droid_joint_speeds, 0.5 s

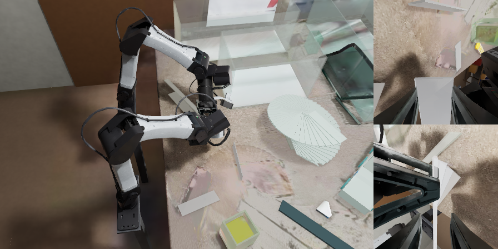R joints 21 91 60 -40 -41 29, 271 -8 120, 0 70 -72, -2 -72 -70, 37. L joints -18 103 73 -45 43 -24, 322 6 118, -2 -70 -71, 1 -71 70, 42. Camera 159 -673 1082, 7 58 -81, 99 -12 0

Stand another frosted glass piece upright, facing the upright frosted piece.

[0.00, 0.01, 0.00, 0.00, 0.00, 0.00, 0.81, -0.01, 0.01, 0.02, -0.02, -0.02, 0.00, 0.66]
